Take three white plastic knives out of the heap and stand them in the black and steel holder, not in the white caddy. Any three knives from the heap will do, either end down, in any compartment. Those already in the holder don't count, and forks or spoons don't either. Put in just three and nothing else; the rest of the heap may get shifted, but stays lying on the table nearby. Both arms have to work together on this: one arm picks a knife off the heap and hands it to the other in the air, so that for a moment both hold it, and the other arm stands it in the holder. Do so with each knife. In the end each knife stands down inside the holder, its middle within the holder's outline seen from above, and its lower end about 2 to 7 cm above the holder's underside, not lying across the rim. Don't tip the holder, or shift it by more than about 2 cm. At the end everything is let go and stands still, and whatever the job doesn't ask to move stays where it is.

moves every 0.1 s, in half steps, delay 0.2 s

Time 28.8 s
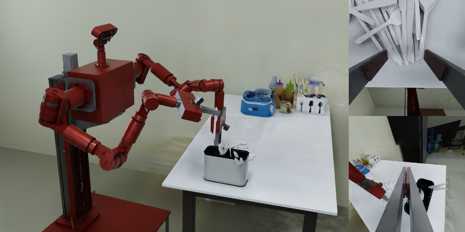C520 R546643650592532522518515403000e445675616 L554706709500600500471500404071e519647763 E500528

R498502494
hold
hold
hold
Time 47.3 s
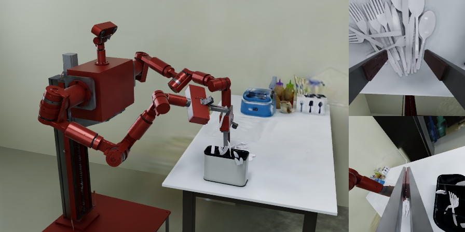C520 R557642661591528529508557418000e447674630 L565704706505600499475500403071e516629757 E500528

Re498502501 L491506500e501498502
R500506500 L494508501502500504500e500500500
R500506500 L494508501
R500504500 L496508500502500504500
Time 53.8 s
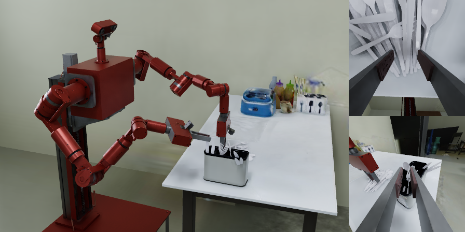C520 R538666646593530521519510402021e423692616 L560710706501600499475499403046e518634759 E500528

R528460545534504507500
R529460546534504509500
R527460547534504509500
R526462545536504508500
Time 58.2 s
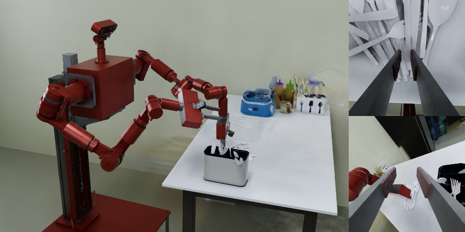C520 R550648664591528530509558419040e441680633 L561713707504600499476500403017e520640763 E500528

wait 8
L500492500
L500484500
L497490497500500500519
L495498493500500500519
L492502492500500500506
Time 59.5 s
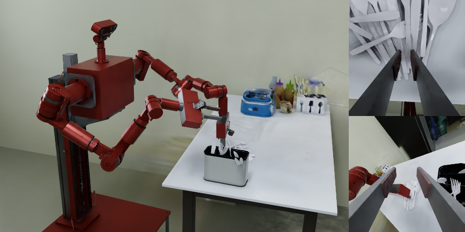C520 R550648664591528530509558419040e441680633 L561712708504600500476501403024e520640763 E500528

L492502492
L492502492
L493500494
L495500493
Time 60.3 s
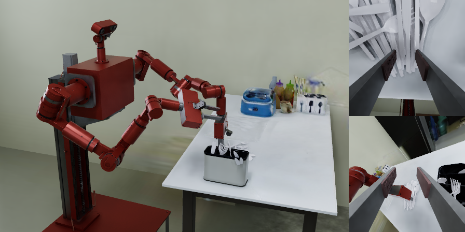C520 R550648664591528530509558419040e441680633 L558711705503600499476500403036e519639761 E500528

L492502501
L493502503
L492502501
L494502501
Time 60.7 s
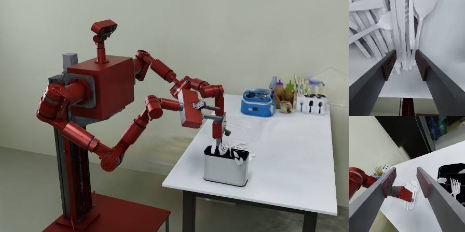C520 R550648664591528530509558419040e441680633 L556711703503600498476499403036e519640761 E500528

hold
hold
hold
hold
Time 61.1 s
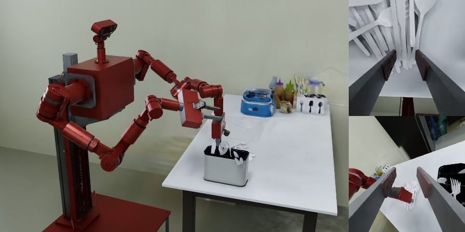C520 R550648664591528530509558419040e441680633 L555711704503600499476499403036e519642762 E500528

L503500503501502502483
L506498504501502502483
L506498504500500500493
L506498504
L508498503
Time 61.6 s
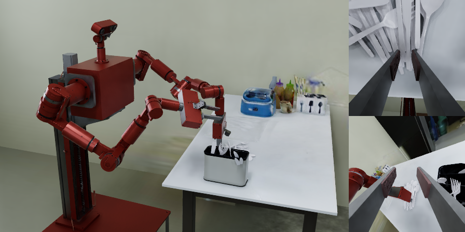C520 R550648664591528530509558419040e441680633 L556711705503600500476501403021e519641762 E500528

L508500503500498500500
L508500503
L508500503
L507500501498496501500
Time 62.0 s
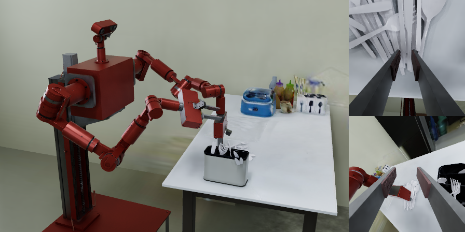C520 R550648664591528530509558419040e441680633 L558711706503600500476501403021e519640762 E500528

L507502501
L507502501500496500500
L504502500
L507504501500496500500
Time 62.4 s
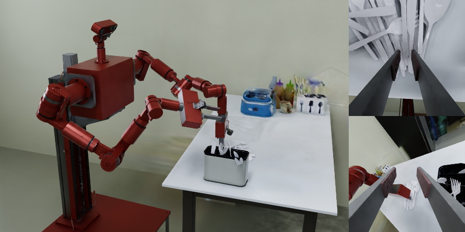C520 R550648664591528530509558419040e441680633 L560711707503600500479500402020e520639762 E500528

L506506499
L502506499
L500504500
L500506500
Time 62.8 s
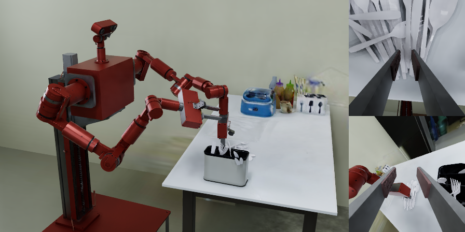C520 R550648664591528530509558419040e441680633 L561712707503600500481501402020e519637761 E500528

L500506500
L500506500
L500508500
L500506500
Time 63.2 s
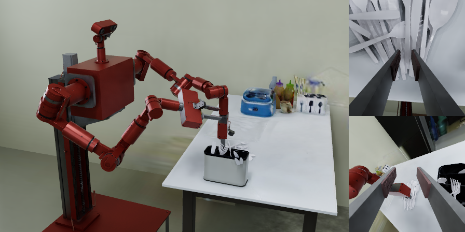C520 R550648664591528530509558419040e441680633 L561712707503600500481500402020e519637761 E500528

L500506500
L500504500500498500488
L500502500500498500488
hold
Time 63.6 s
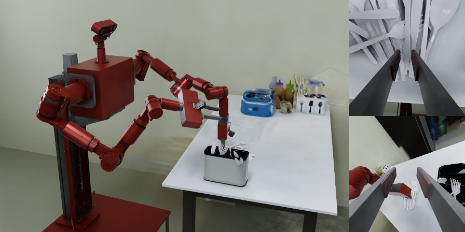C520 R550648664591528530509558419040e441680633 L561713707503600499482500402016e519638761 E500528

hold
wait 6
L494486501
L488470498
L492466491492512492500
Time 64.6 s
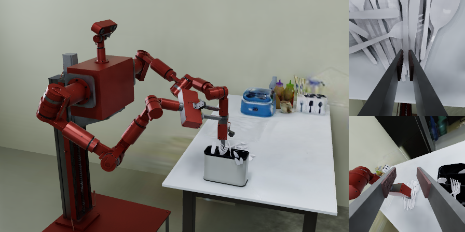C520 R550648664591528530509558419040e441680633 L561713707503600499482500402009e519638762 E500528

L495464483486524487500
L494468481485526485500
L496470480485526485500
L495468478485528485500
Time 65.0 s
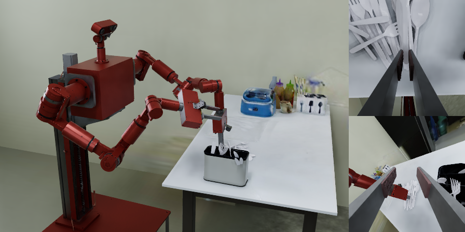C520 R550648664591528530509558419040e441680633 L558705703509599491470494405009e523644768 E500528

L497466477484528483500
L496466476482526484500
L496468476483526486500
L494466476485528485500
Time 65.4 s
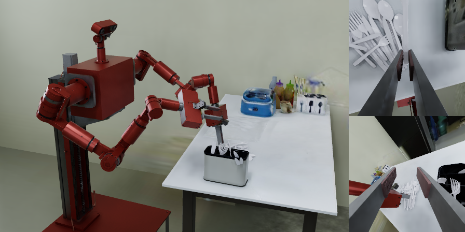C520 R550648664591528530509558419040e441680633 L557697698517595475450487414009e526649775 E500528

L494466476484528483500e499526518
L497466477482528484500e497530519
L496466476483526486500
L496466476483526486500
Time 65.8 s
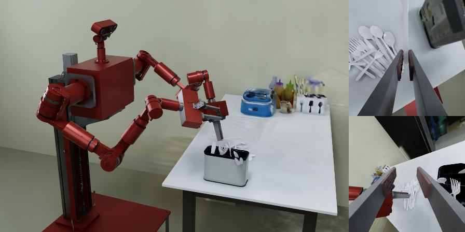C520 R550648664591528530509558419040e441680633 L556688691522588457428485432009e527654781 E500528

L494466476482528484500
L494466476484528483500
L493466475485526485500
L493464475483526486500
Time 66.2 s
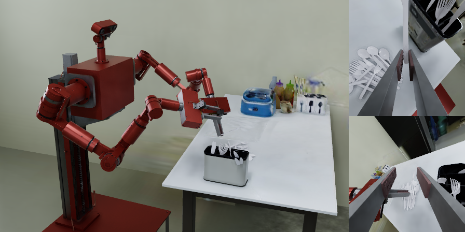C520 R550648664591528530509558419040e441680633 L555681687522579443415486448009e528656786 E500528

L494466476483528486500
L494466476483528486500
L494464476482526484500
L494464476482526484500
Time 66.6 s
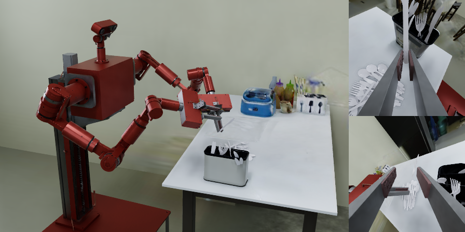C520 R550648664591528530509558419040e441680633 L553673681517569429405492469009e529658790 E500528

L493466475483528486500
L496482486491514493500
hold
hold
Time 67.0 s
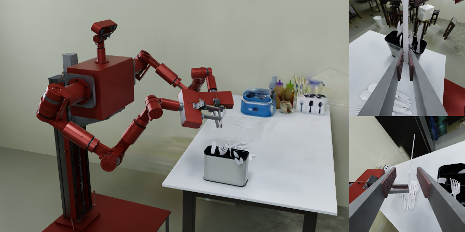C520 R550648664591528530509558419040e441680633 L552666675508557418401500490009e529658792 E500528

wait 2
R508494494
R519488488502500499500
R520486487504500498500
R517488488
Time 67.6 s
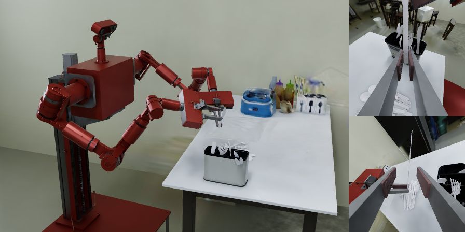C520 R551647664591529530509559419040e442680633 L552665675508557418401500490009e529658793 E500528

R514490492503500501500
R507496495e506492484
R511492491e505492482
R520488485502500499500
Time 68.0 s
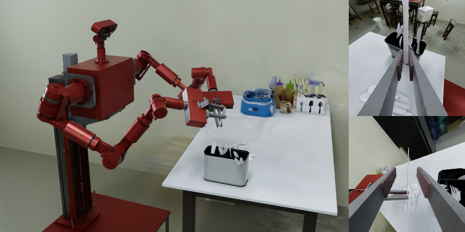C520 R554645661591528531509561421040e444677631 L552665675508557418401500490009e529658793 E500528

R512492493502500499460
R502498499502500499460
R500500500500500500477
hold
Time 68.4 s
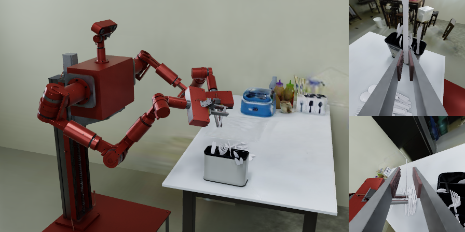C520 R557643660591527531509561421013e445675629 L552665675508557418401500490009e529658793 E500528

hold
hold
hold
hold
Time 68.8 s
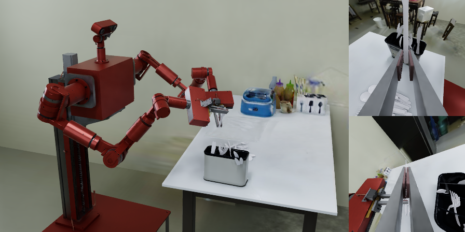C520 R557643660591527531509561421000e445675629 L552665675508557418401500490009e529658793 E500528

hold
hold
hold
L500500500500500500512
L500500500500500500512
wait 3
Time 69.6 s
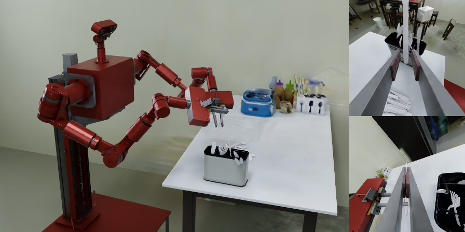C520 R557643660591527531509561421000e445675629 L552665675508557418401500490021e529658793 E500528

hold
L498480525500500500540
L495456548500500500540
L498472531502500499533
L501496508502500499513
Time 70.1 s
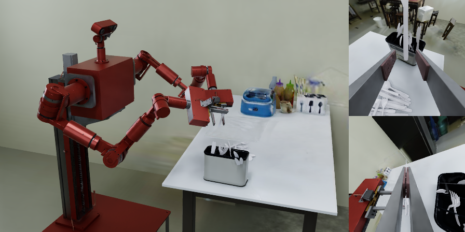C520 R557643659591527531509561421000e445675629 L551663679508557418401500490047e530658794 E500528

hold
hold
hold
R484500498478498494500e498502486
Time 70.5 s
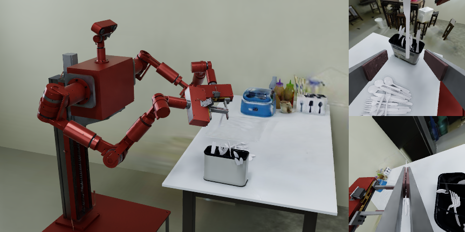C520 R557643660591527531509561421000e445675628 L552659682509557418401500489070e531656797 E500528

R448504490426490486500e495500454
R420516482393486483500e492494431
R436520482415490489500e492494442
R474512490464498498500e499496477
R497502497
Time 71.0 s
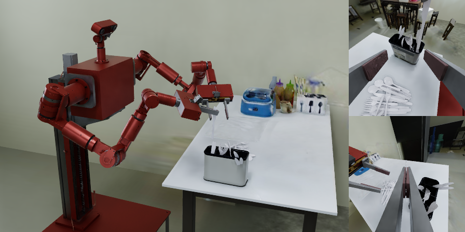C520 R544645658592534521521504402000e444674620 L552659682509557418401500489070e531656797 E500528

hold
hold
hold
R500530500
